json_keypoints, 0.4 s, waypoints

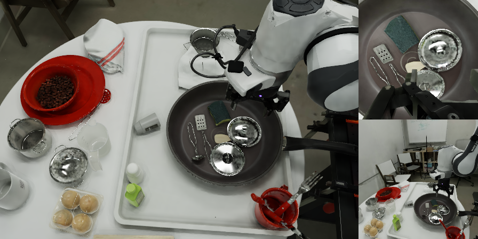R 430 -72 136, 2 0 -100, -99 14 -2, 74. Camera 557 303 785, 6 -45 -89, -99 -13 -1
{"arm": {"points": [428.4, -72.0, 256.4, 476.8, -78.1, 137.2, 384.1, -65.3, 135.7]}}

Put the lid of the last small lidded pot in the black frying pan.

{"arm": {"points": [419.6, -70.7, 292.4, 474.0, -77.3, 172.8, 366.5, -64.7, 172.1]}}
